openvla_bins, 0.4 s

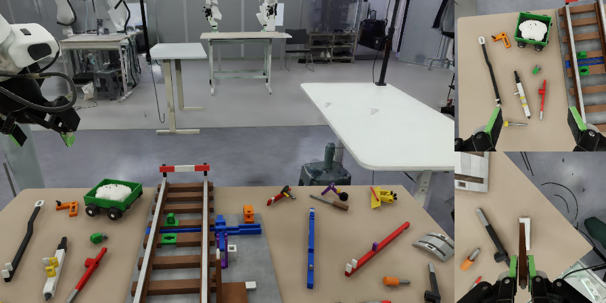R 470 200 618, 1 90 44, 69 31 -66, 11. L -331 -15 616, 2 61 79, 100 0 -2, 82. Camera 557, -1 -90 -43

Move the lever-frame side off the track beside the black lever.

128 130 129 128 128 128 0 128 128 128 128 128 128 254
